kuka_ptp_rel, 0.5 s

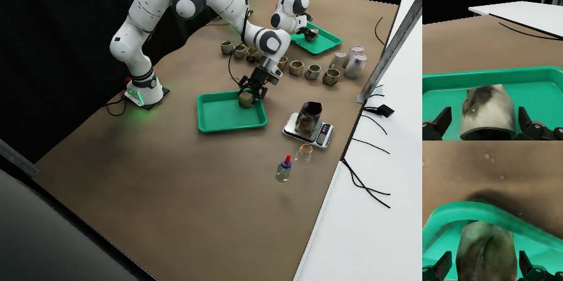R joints 24 44 13 -95 -35 97 -22, 481 -334 40, -18 -68 -71, 97 -25 0, 90. L joints -26 36 -6 -118 79 111 -151, 563 425 52, 46 75 -48, 85 -53 -2, 90. Camera 853 -1139 865, -37 48 -79, 84 54 -6

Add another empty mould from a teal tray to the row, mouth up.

R: PTP_REL {A1 -0.08, A2 0.46, A3 -0.03, A4 -0.41, A5 -0.46, A6 0.67, A7 0.21}
R: GRIP(49.8)
L: PTP_REL {A1 0.61, A2 2.66, A3 1.02, A4 1.39, A5 1.59, A6 1.27, A7 -1.14}
L: GRIP(85.9)
